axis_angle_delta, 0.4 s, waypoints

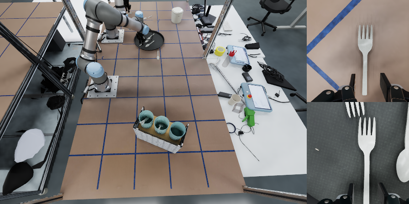R 340 218 26, -1 -1 -100, 68 -74 0, 40. L 150 854 50, 0 0 -100, 74 -67 0, 40. Camera 427 -1104 1022, 2 48 -88, 100 -4 0

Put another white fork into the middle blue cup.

right position: 0.1 -0.1 -0.5; rotation: 0.30 -0.02 -0.95 0.5; gripper: 0.0
left position: 0.0 0.0 0.0; gripper: 4.0
